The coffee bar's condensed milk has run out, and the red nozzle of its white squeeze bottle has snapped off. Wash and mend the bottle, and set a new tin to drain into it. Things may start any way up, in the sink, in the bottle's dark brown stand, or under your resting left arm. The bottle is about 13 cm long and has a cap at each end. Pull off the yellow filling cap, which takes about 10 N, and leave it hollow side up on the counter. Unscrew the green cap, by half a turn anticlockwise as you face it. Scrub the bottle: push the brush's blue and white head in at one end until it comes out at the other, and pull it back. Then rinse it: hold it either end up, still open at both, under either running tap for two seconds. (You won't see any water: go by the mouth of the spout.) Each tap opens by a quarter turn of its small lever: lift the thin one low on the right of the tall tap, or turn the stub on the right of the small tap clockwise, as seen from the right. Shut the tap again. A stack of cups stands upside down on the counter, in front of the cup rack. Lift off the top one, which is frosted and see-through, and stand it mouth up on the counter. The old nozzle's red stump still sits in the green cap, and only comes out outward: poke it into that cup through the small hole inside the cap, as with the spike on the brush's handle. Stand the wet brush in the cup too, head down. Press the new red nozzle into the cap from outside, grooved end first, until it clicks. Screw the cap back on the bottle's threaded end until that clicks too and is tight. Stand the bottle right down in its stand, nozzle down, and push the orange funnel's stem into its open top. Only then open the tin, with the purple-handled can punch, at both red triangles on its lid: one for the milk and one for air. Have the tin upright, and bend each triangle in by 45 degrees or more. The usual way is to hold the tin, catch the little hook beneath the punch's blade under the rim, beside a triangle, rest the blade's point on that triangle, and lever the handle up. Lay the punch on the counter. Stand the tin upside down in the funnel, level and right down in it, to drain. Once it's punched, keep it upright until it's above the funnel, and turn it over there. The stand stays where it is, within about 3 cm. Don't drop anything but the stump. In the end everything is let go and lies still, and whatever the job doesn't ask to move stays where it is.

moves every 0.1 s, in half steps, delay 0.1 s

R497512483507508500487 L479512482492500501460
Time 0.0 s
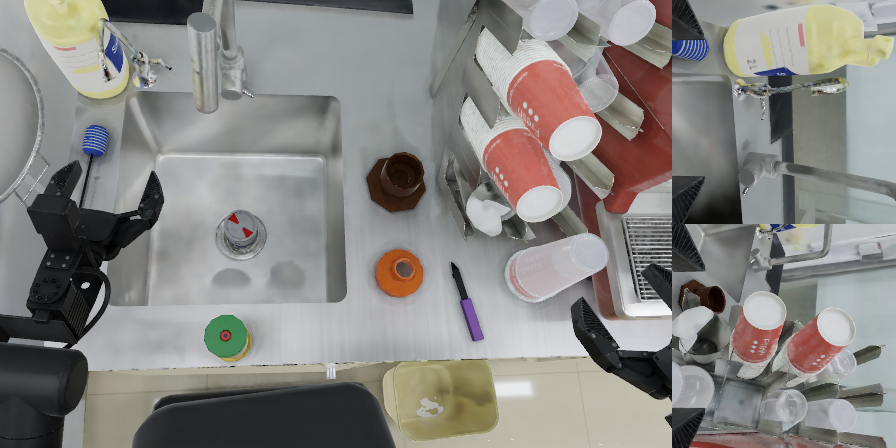C572 R605653284461525588591501540108e577658160 L441693329512530595599497489109e428680185

R495522469515516503487 L459522465483498503460
R489540447521526508490 L427534444472498507460e445478480
R487566426520532510495e482306385 L410544430465498507460e434472479
R485580415525536513500e491350427 L407538434469496509474
R485584412529540514500e488424466 L424532445474498508484
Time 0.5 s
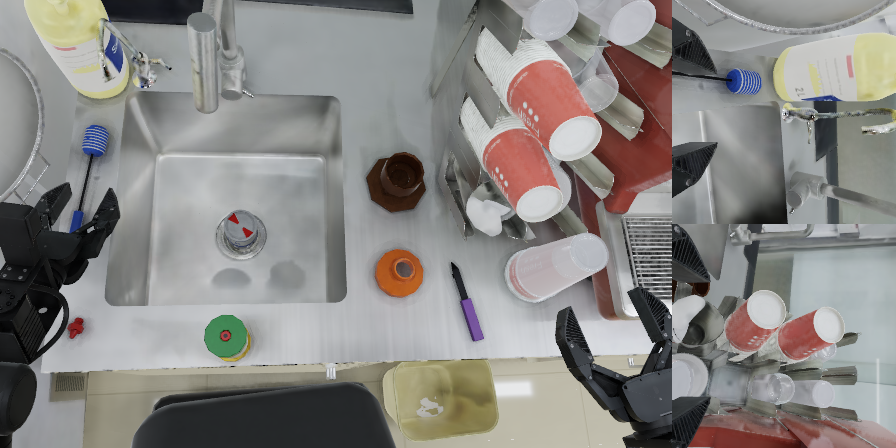C572 R604656278474510596596495527096e569642146 L429700319510548587599497490062e420676181

R486586431533540512500e484506498 L447522461481498506494
R486582455537536510500 L461514472486498505500
R494572495538530505500 L482504487
R507562520540530502500e493636584 L492500497
R509554529537526500500e498626595
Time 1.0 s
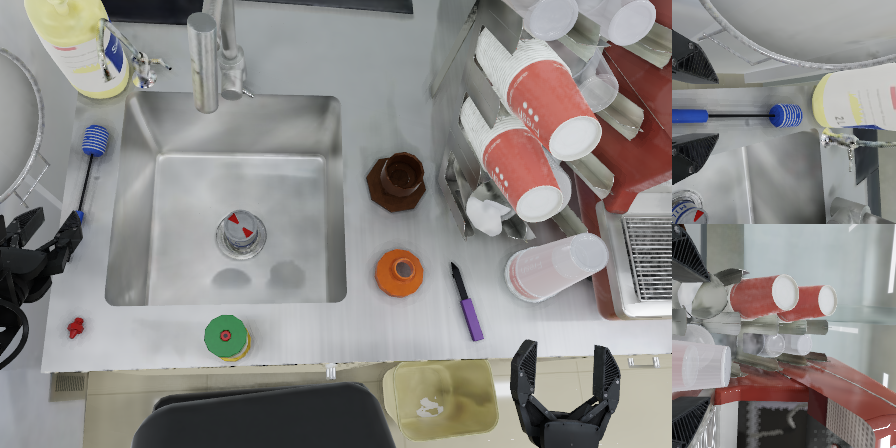C572 R603673265506478597600497493096e564646147 L417706309506561579600500492047e415674180

R505548534533520499500
R506532526523516499500
R505522521517512500500
R503512510508506499500e512524534 Le490494497
R499506509e513506512 Le490494497
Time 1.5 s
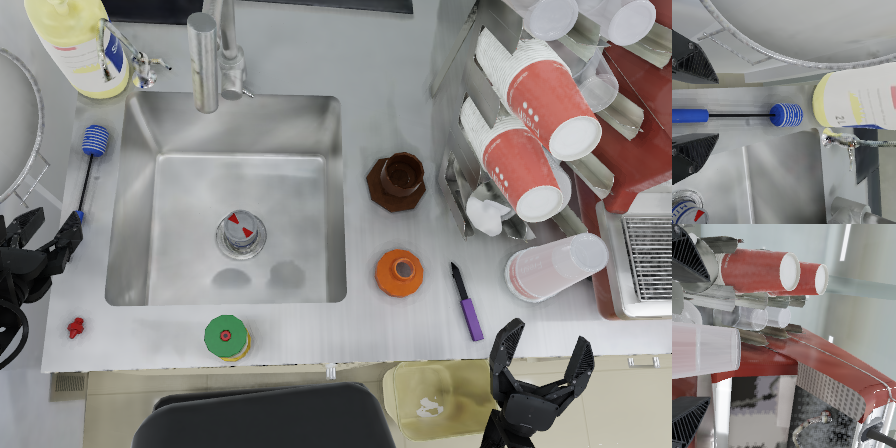C572 R606683270523453586597500474096e563670168 L417706309507562579600500491047e415674180

L496500499
hold
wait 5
R508496516499502502491 L506518499493500500500
R515494533499504502491 L512536497484502501500
R524486555500508500493 L513548499487504501500
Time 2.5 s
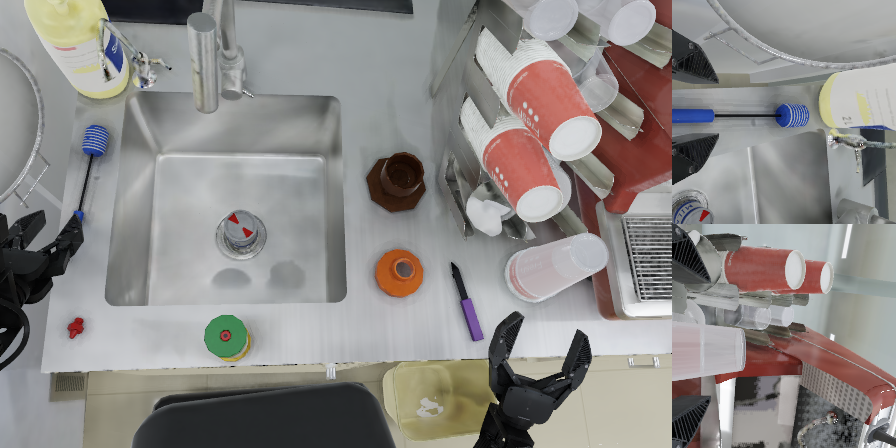C572 R606684273524454586596500473092e565671170 L417708308506565576600500492047e413673181

R529482568500512500500e517514527 L508552503494502501500
R530478574502508501500e536514532 L504544498
R525480578 L506528495
R519484566 L503512500498500499460
R516486553 L503506500498500499460
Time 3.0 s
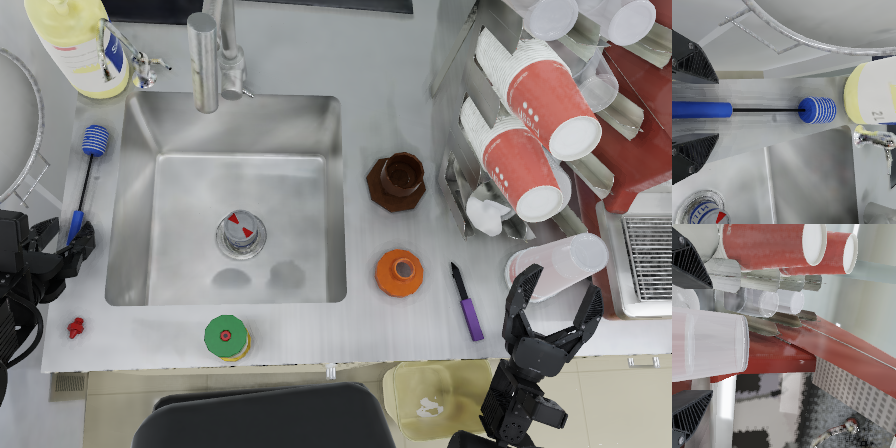C572 R613681289529456585595500468087e569674177 L418717309507568573600500491047e413674183

R510492530501502498460e541498518 L503500500500500500465
R505496511501502498460e547490507 L503500500500500500484
R495502504498496499460 L503500500500500500487
R497504500499498502460 L503500500500500500487
R500504500499500502460 L503500500500500500487
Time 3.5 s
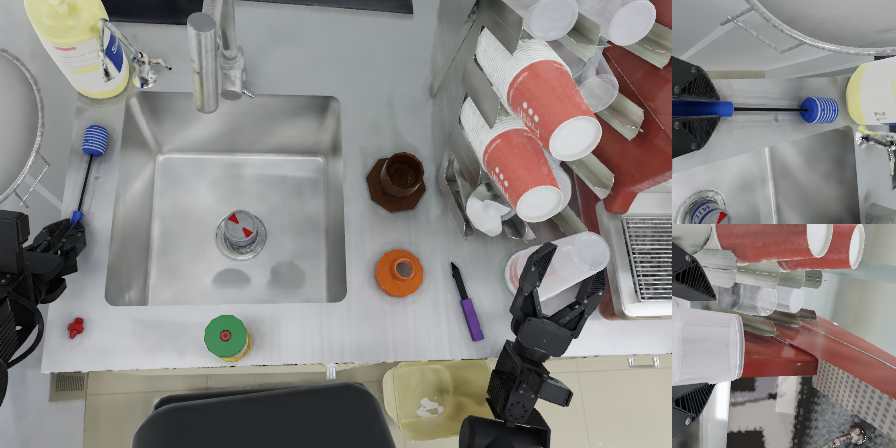C572 R615679296529454584595500468069e576674181 L418718308507568573600500491015e413674183

R500504500499500502460
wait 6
R500488500 L502478501508500499490
R500474500 L504458501517500497490
R500442497 L506452502520502500490
R500418497e545460461 L510456500519504501490
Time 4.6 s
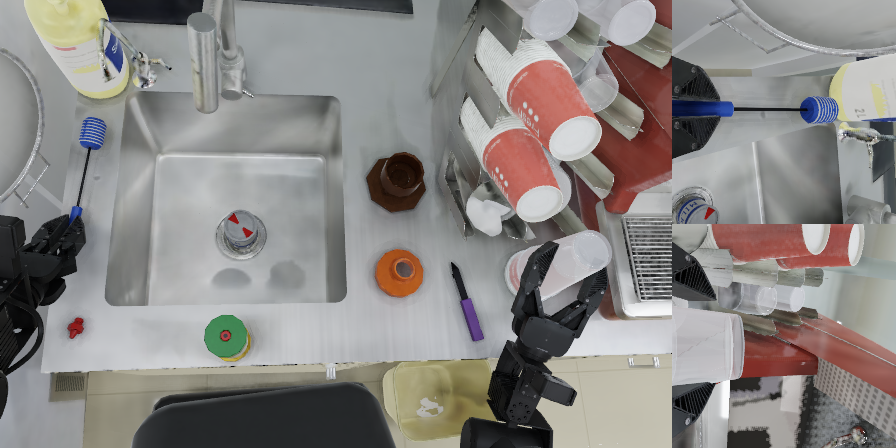C572 R615676296530456585595501468069e578672178 L419712309507562578600500490015e414672179

R498394496e556446454 L520462503518506506490
R493384500 L526468504517508507490
R495372496 L540476507516514509490
R498368496 L544480507515514513490
R472396484499492487490 L551484508514516515490
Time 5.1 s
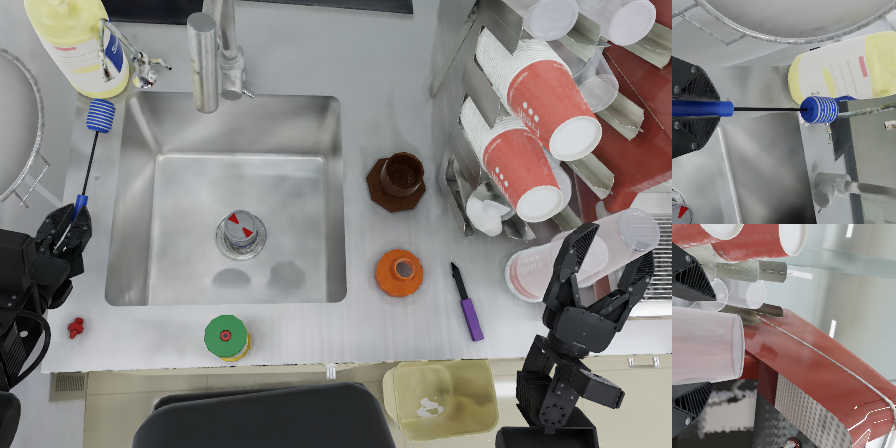C572 R615650296530456585594501467069e587659166 L425703311510549587598509484015e413669172

R446426473495486479490 L553484509515518516490
R417474457490480470490 L552486511515518516490
R396500446485474462490 L553492509514516515490
R395520453483480455490 L552488511514516515490
R394522465485484449490 L552486511515518516490
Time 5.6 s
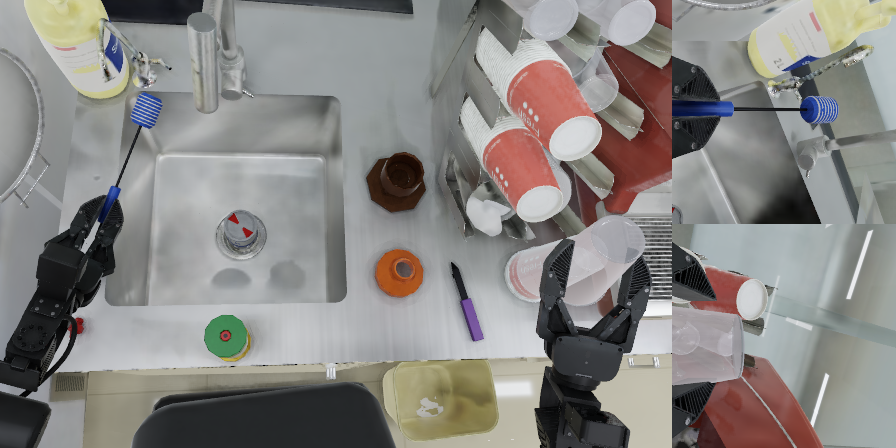C572 R599640289508458590596479482069e589645155 L437699313515539591593525474015e408666173

R398524487488490439490 L551486512515518516490
R399526503489494427490e490476483 L552488511513518517490
R400524521492500420490e494486491 L551484512514516518490
R395526535494502414490 L552482513517516517490
R400522546495504412490 L532492506509510509490
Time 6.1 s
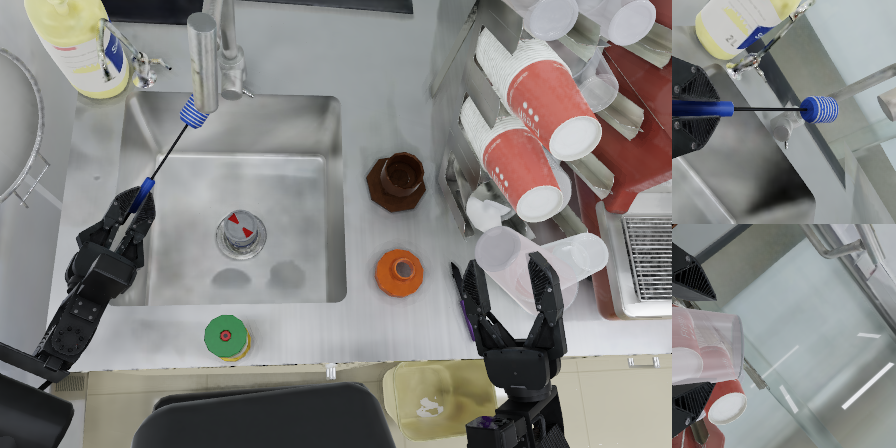C572 R568651288478480595558419497069e585639150 L451695316524529593582545465015e402665178

R404522556498506412490e497538518 L510498503
R417522566496504418490e517560542
R417524570491502424490
R434524583490504429490
R444522593490506433490e512616623
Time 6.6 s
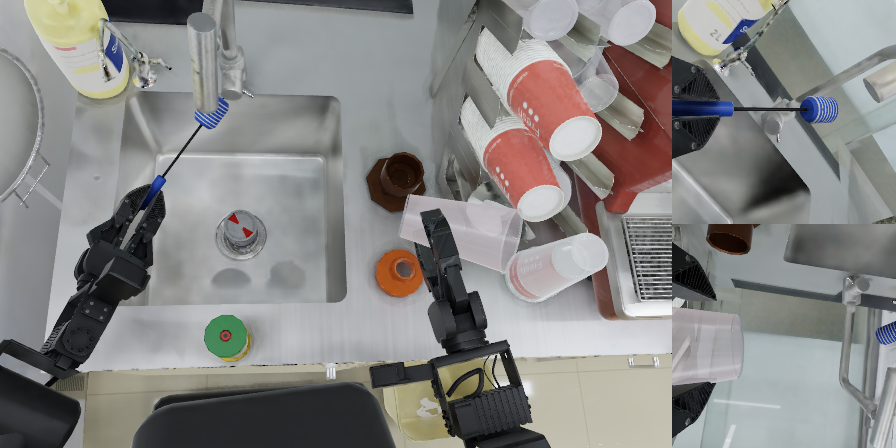C572 R549662302477508597487401506069e583650155 L453694317526528593580548464015e401666180

R461526605487506436490e520612653
R466530611484504441490
R478530618484508441490
R482530620484508441490
R480530622482508443490
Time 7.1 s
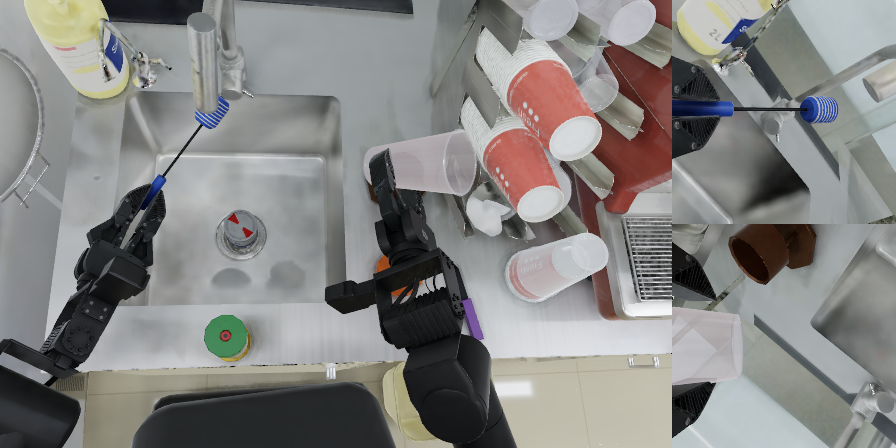C572 R542676327498536593435429526069e583676192 L453694317526528593580548463015e401666180

R485530623481508441490
R483532621481508441490e464488679
R484532620482510443490e458470670
R486538604485506452490
R491544587488504462490
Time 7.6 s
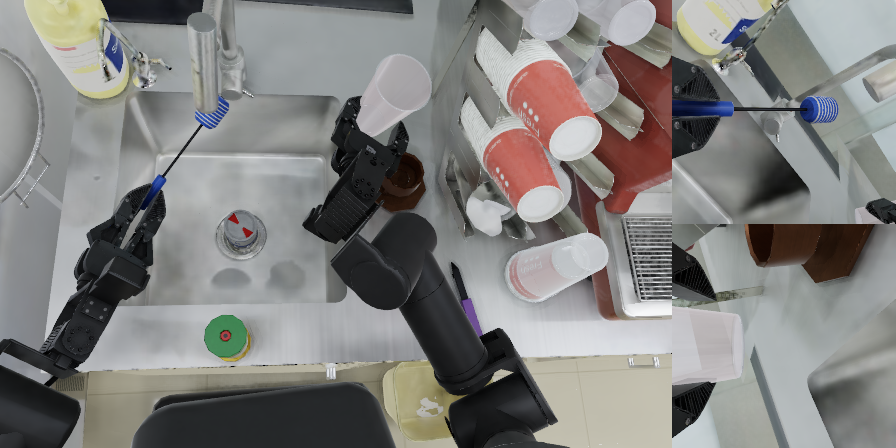C572 R539691358532547582412482544069e573678237 L453694317526528593580548463015e401666180

R502558561492504474490
R504566545495502486490e489480542
R510574530498502493490e501486526
R518572526
R514556515
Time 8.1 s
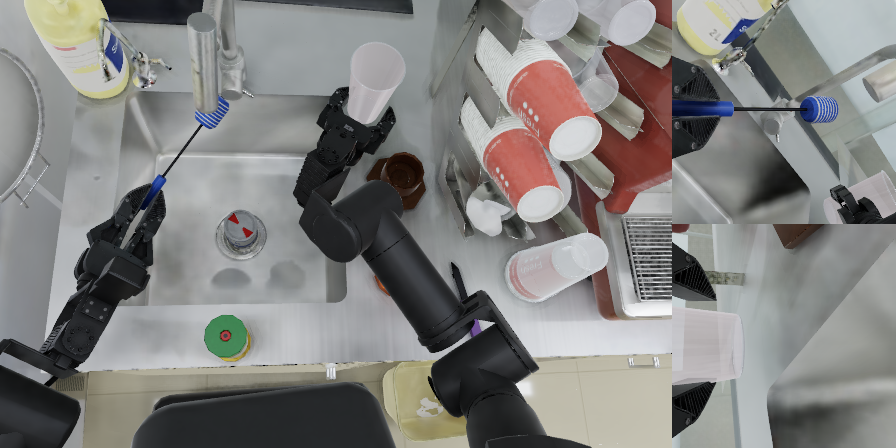C572 R540708370541546579412499547069e567673250 L453694317526528593580548463015e401666180

R505538506
R499516504500500500527
R497512500497498500527e512490514
R498508499498498499524e513490512
R505492506501500496511
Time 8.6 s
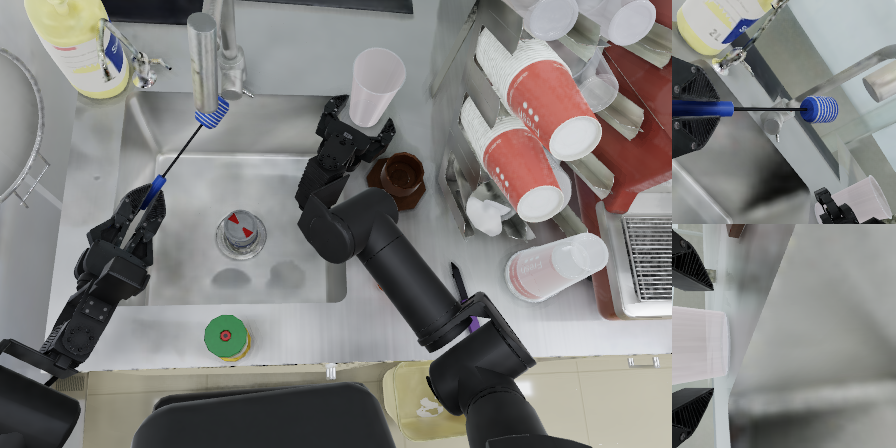C572 R541716371541547578412499547088e566673251 L453694317526528593580548463015e401666180

R504496505
R502496504
R500496503
R500496503
R500496503
R500496503
R499496502
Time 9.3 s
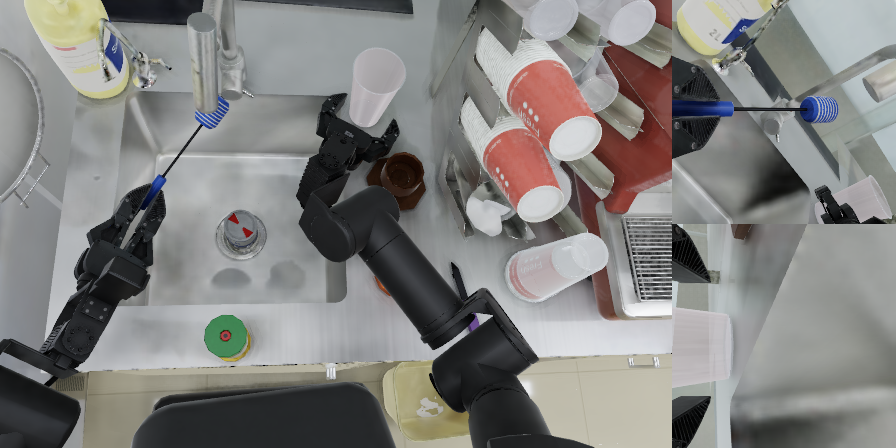C572 R541715372542546578412500547095e567672252 L453694317526528593580548463015e401666180

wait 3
R490480480
R479460460
R470442433503498510500
R466430414504498518500
R479430400507500542500e561516433
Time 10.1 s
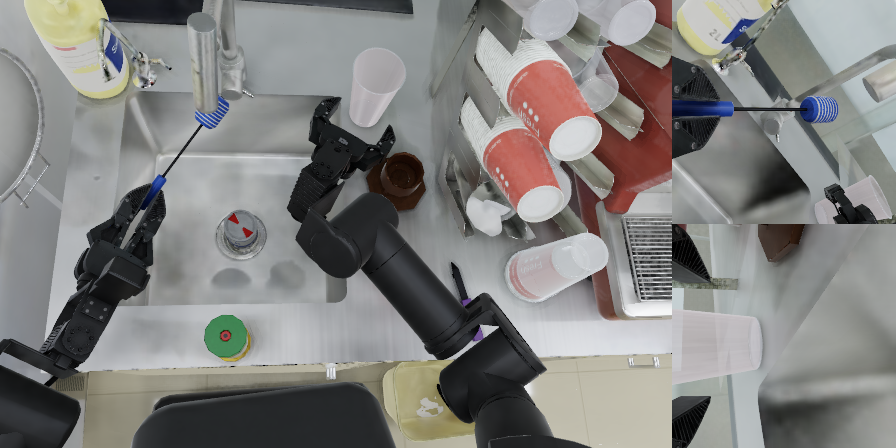C572 R537707364541546579412497547095e570674249 L453694317526528593580548463015e401666180

R492434395508502563500e572516409
R509438390511504577500
R509442385510502584500
R517458389503506584500
R518468397496510584500
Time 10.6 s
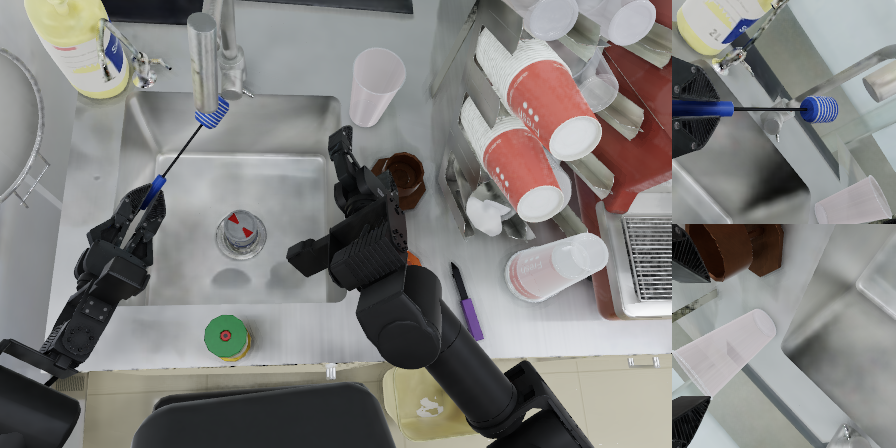C572 R533687336506555583435439546095e586677221 L453694317526528593580548463015e401666181

R520484408486514584500 L541470505512508521490
R520496415480514582500 L582440510521516543490
R523506425474516580500 L611420511525522548490
R523516430467516580500 L615418512526522549490
R528522438462516579500 L615418512527522547490
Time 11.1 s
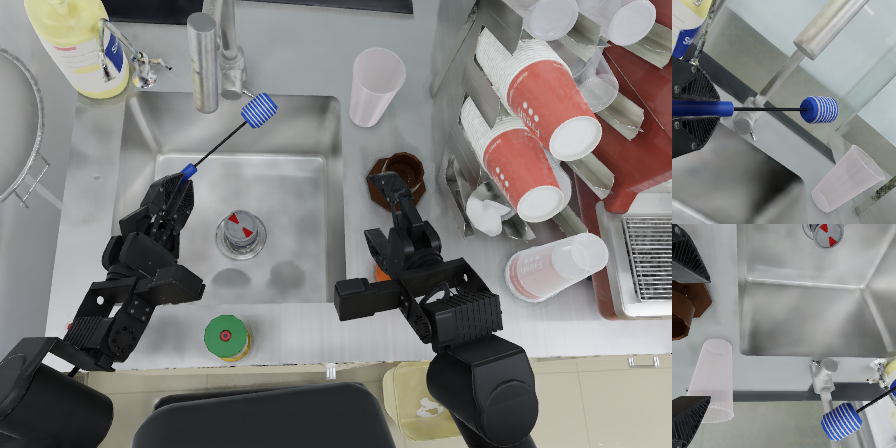C572 R535684314467559574501422562095e590672191 L468683319527523593557575465015e399668194

R530526442459516579500e459484421 L616418510526522549490
R531526454463514567500 L613420515527524552490
R530526462469514556500 L612424523528526553490
R522520474478510541500 L598430539532530561490
R517516480484508528500e514480481 L591432549536534566490
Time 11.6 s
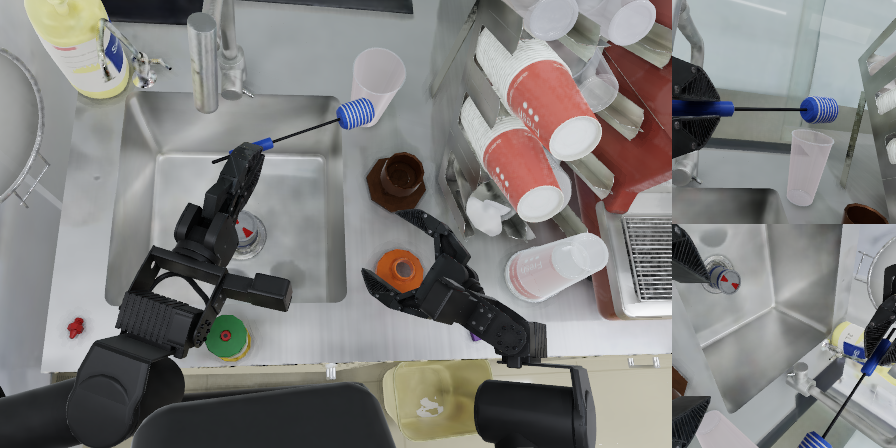C572 R538688301438549561547461579095e582669175 L495664323538517591507598479015e403670226

R510510490493504512500e537476490 L573434566539536573490
R508514493 L566438576541538577490
R501506498 L557436588544540582490
L553438593543544583490
Re528486503 L550436598543544583490
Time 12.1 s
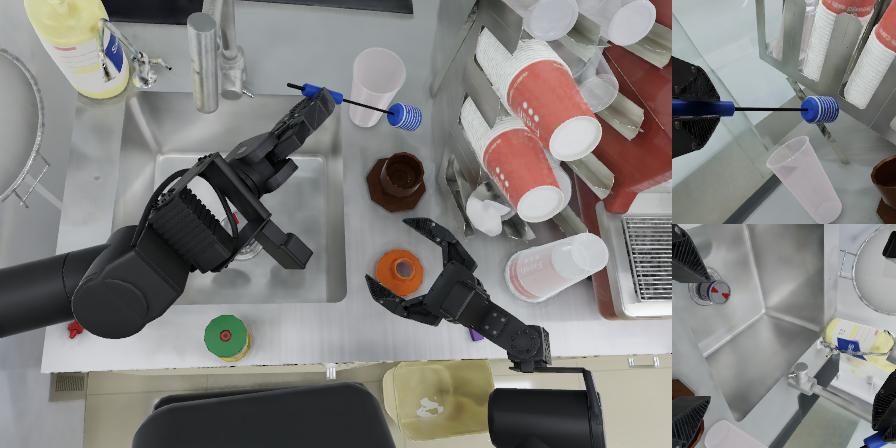C572 R539689299435546560552469580095e585666173 L516651339559522578441578522015e402650255

Re533484502 L553432601546544583490
R501506496 L549440585539538573490
R500504497 L539446575534530562490
L530462554524522545490
L521472540516514532490
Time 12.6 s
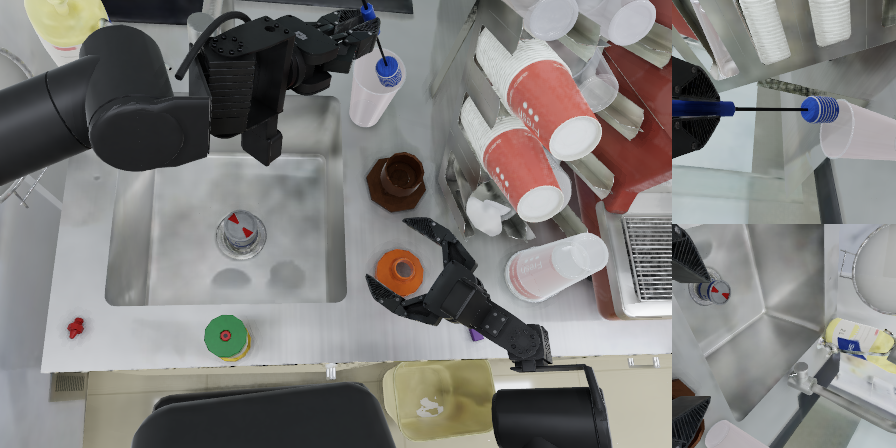C572 R540689299435546561552469579095e588664173 L528639359565540565425517564015e413618277

L509488521508506516490
Re512494501 L502494507
Re512494501
hold
hold
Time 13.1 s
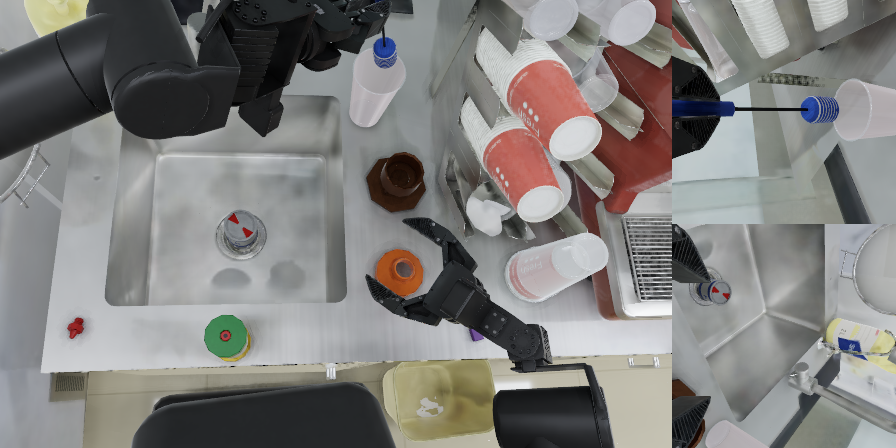C572 R540689299435547560552469580095e589663173 L530636363563543565427505568015e418611280

hold
L502524501
L502546501
L502578497
L501592498
L501602496
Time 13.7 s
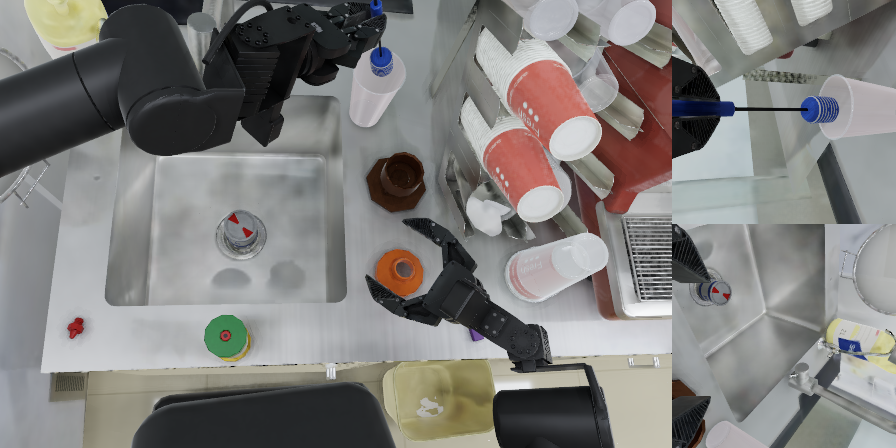C572 R540689299435547560552469580095e590663173 L531646363563542565427505568015e418617279

L501602496
L500602497496500499490
L501602498
L504578498
L502560497
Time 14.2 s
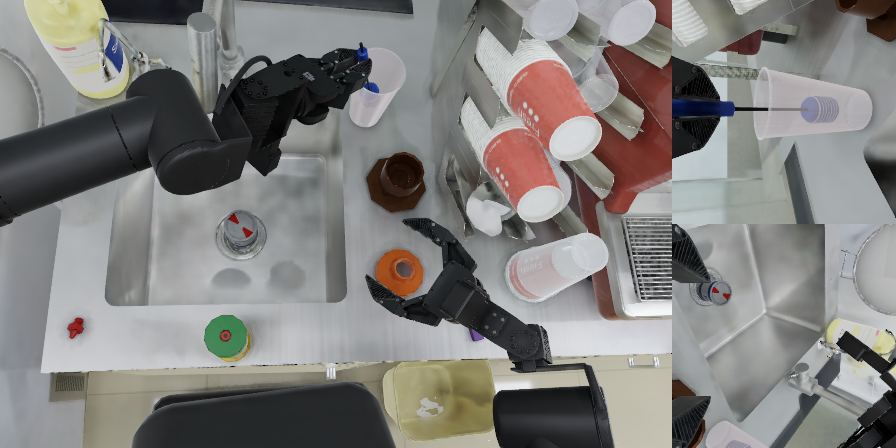C572 R540690299435547560552469580095e590663173 L530671363563543564427506568015e419628278

L503528500498500499526
L503512500498500499526
L503498500500500500522
L502500501500500500509
hold
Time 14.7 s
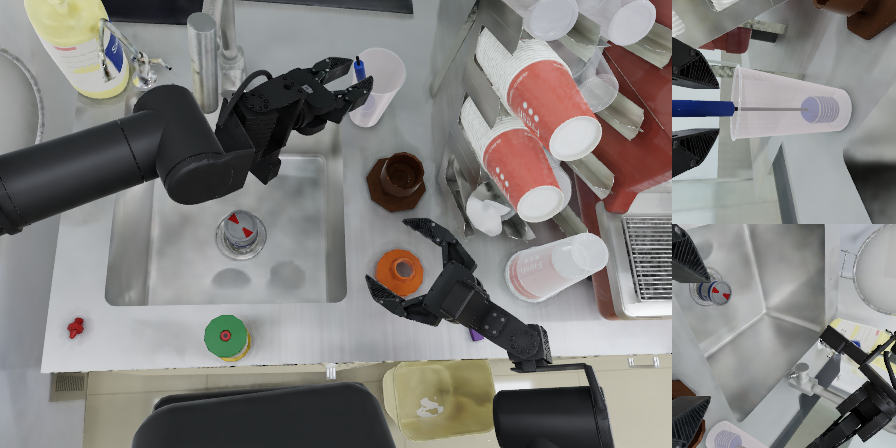C572 R540690299435547560552469580095e590663173 L530677363563544564427506568038e420632277

hold
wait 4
L483486480
L464474461
L446466446487490488500
L441464432473482476500
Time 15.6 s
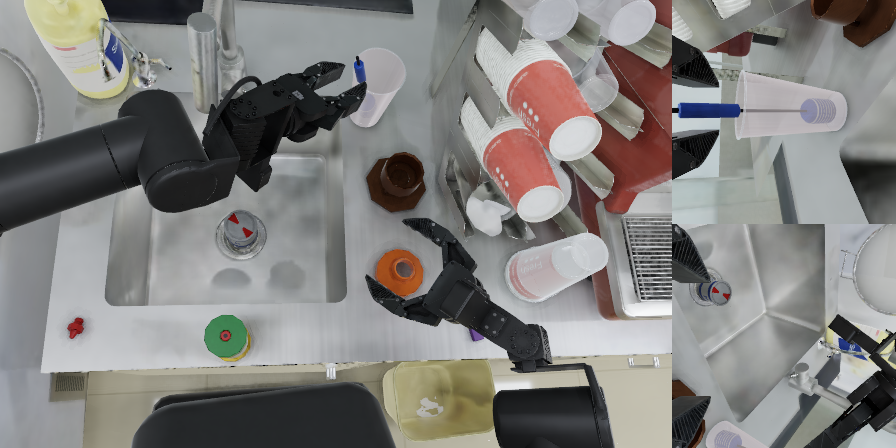C572 R540690299435547560552469580095e590663173 L527674359563544564427506568040e415631275

L450480429451466455500
L460492433434454437500
L463504431428450433540
L461506435428446433540
L465504432428446433531
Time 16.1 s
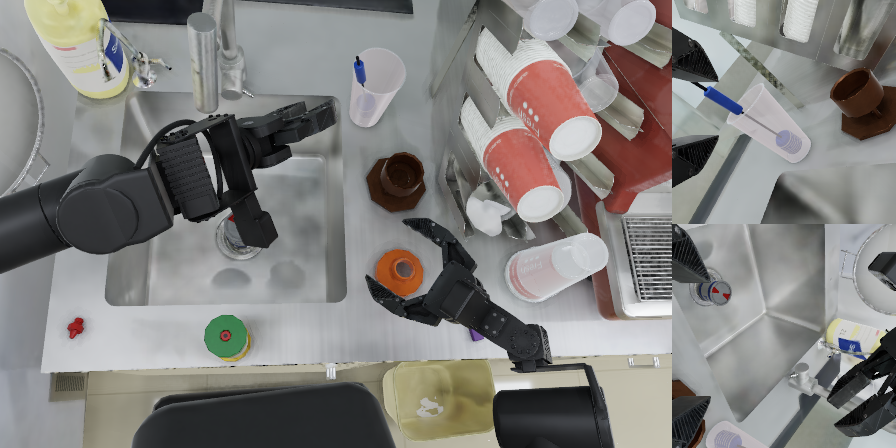C572 R540690299435547560552469580095e590663173 L515669342561547564426563524050e400641261

L466506428428446433513
L465502430430444434500
L466504428430444434500
L468500425434448434500
L467500424438452435500
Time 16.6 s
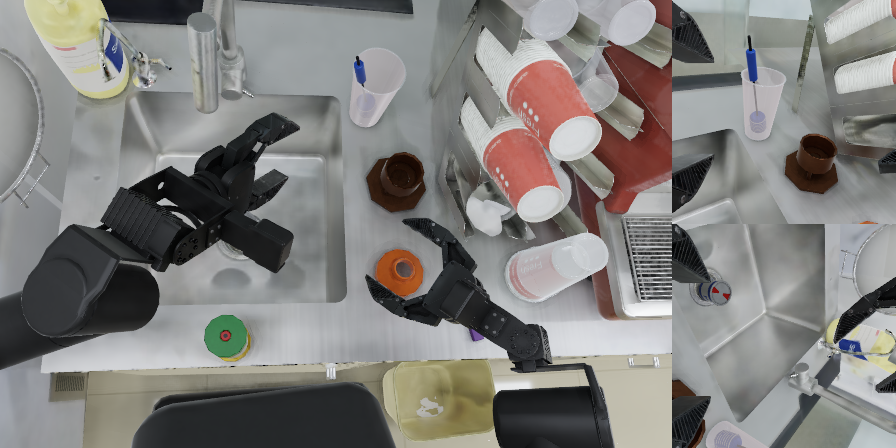C572 R540690299435547560552469580095e590663173 L505670326558552563485583446081e400661243

L457502417456462435500
L448502408472472437500
L434514397484480441500
L426514394494482444500
L416522387497484443500e525404214
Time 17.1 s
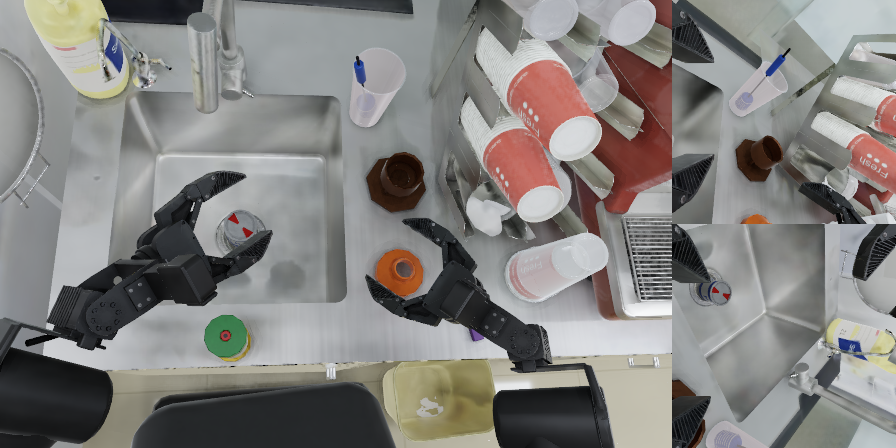C572 R540690299435547560552469580095e590663173 L493668303568534565547548426081e405672198

L408524378498484442500e540372252
L402528374499482440500e545366305
L398528369499482437500e547378358
L399528367500482436500e544406403
L402528369500482438500e535436439
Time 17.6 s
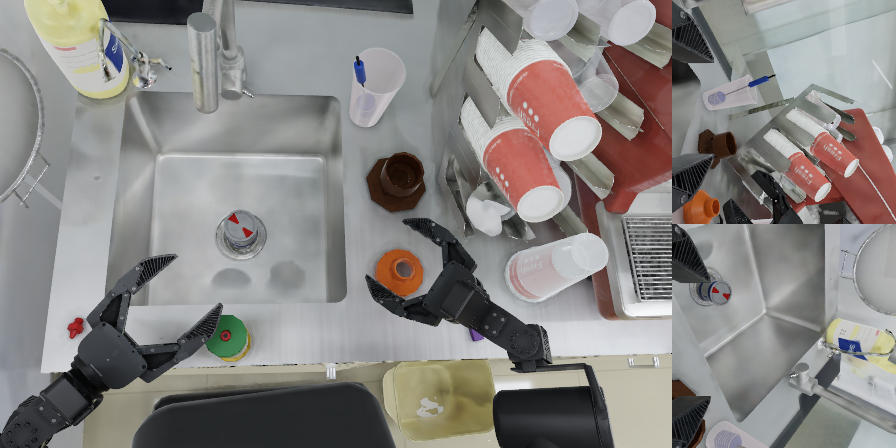C572 R540690299435547560552469580095e590663173 L476669277570496572571521432081e413652154

L437548392497486456500e532474469
L478568422493490472500
L521584458493494490500
L548606478489496505500
L550592489491496509500
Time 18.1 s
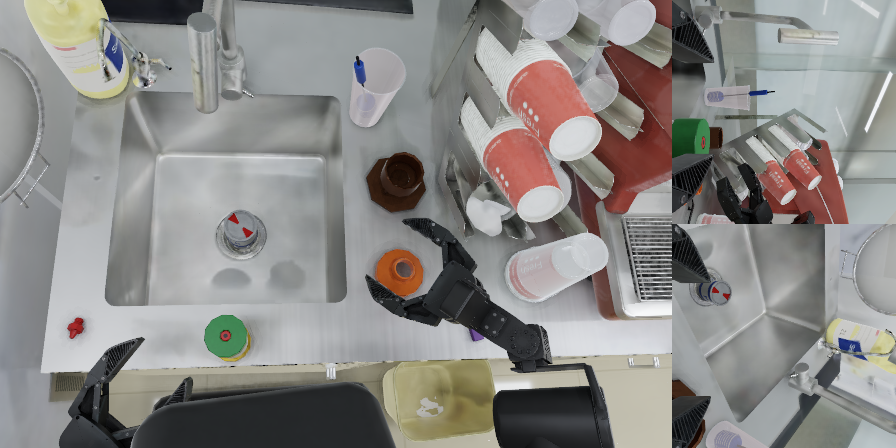C572 R540690299435547560552469580095e590663173 L468682257559480578579498439081e422647146

L542580493491496509500e516532519
L530558497495498506500e490524520
L525538493498502503500
L513518499
L504504501
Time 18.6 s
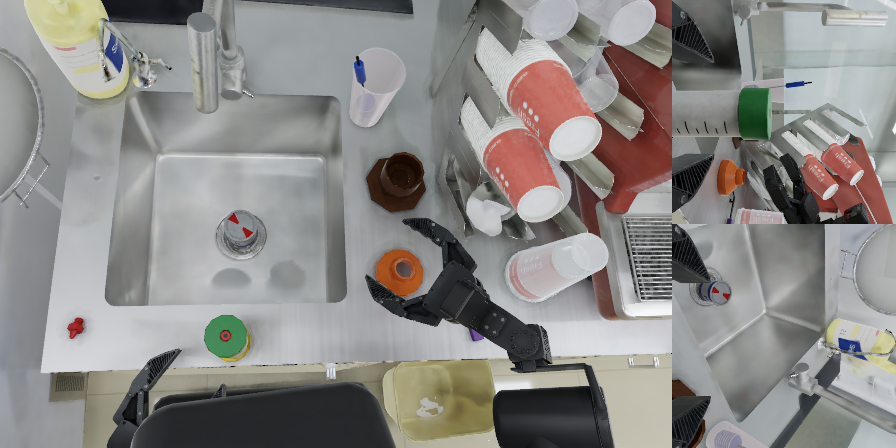C572 R540690299435547560552469580095e590663173 L477701254558490580581500441081e428655150

hold
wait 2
L513502512494500505500
L525508523487500511500
L531508540490500507500e485500504
L536512549494498505500e479518519
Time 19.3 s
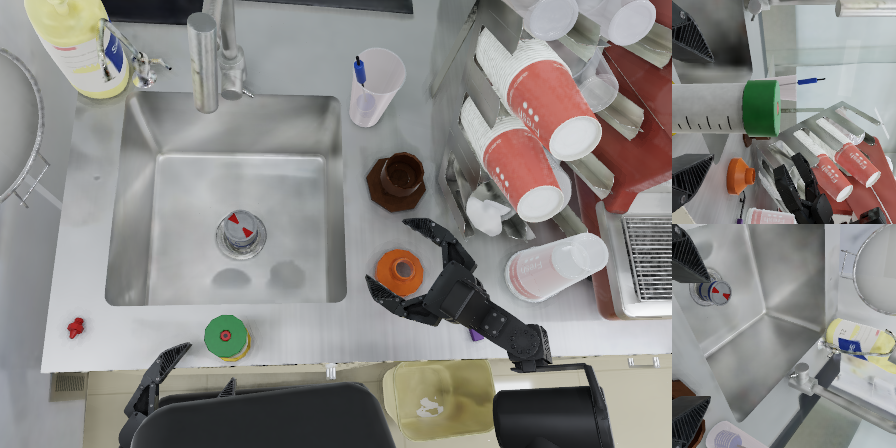C572 R540690299435547560552469580095e590663173 L481703257559496581581500441081e430654149

L535508538
L524502525
L509502514500502500460e479510515
L502500507498502499460e469504512
L502500501500502500460
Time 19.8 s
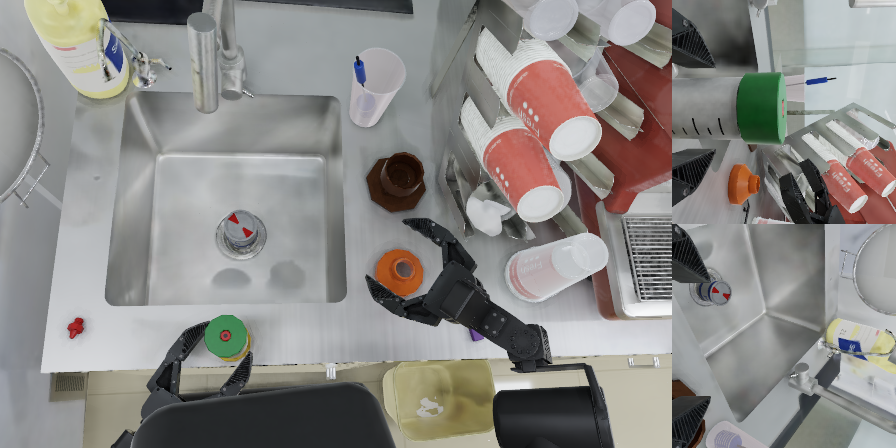C572 R540690299435547560552469580095e590663173 L486705265558500581581500442063e426658153

L503498500500500500460
L503498500500500500460
L503500500500500500460
L501476508500500500460
L501454518
